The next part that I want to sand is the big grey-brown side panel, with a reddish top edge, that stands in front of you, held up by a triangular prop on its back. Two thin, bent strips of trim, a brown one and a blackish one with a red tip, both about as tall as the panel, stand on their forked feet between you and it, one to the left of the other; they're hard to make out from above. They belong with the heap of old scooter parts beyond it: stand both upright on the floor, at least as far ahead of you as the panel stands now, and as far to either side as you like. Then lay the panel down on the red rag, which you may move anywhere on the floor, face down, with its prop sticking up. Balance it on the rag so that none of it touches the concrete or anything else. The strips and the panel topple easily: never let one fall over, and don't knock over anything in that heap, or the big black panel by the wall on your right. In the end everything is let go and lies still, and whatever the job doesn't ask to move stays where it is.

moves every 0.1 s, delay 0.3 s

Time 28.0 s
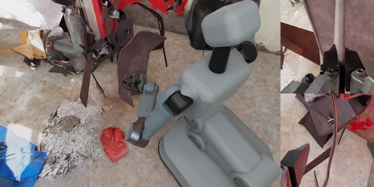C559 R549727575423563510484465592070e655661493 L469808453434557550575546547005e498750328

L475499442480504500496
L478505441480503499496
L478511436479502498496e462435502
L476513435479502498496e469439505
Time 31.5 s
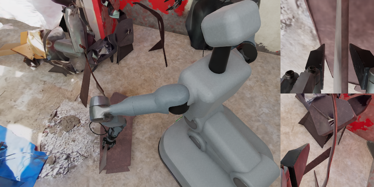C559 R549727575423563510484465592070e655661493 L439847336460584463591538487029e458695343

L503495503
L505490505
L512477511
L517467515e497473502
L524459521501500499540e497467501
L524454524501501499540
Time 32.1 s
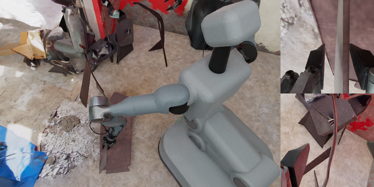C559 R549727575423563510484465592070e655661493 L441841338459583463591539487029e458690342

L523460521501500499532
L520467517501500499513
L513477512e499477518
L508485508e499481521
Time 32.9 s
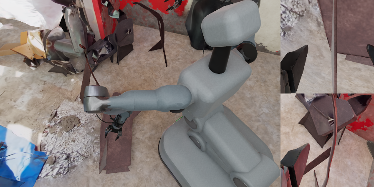C559 R549727575423563510484465592070e655661493 L452819348460584463592538488070e457674344

hold
hold
hold
hold
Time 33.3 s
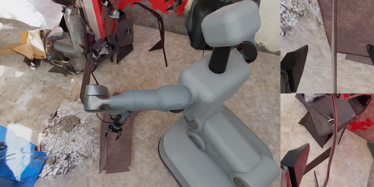C559 R549727575423563510484465592070e655661493 L452819348460584463592538488070e457674345

hold
hold
hold
hold
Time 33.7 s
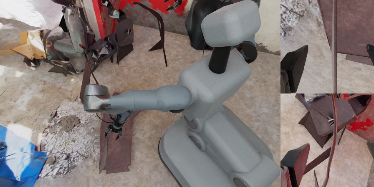C559 R549727575423563510484465592070e655661493 L452819348460584463592538488070e457674345

hold
hold
hold
hold
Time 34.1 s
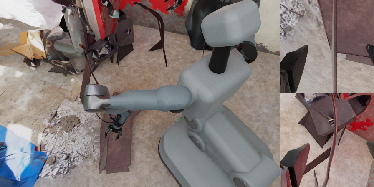C559 R549727575423563510484465592070e655661493 L452819348460584463592538488070e457674345

done
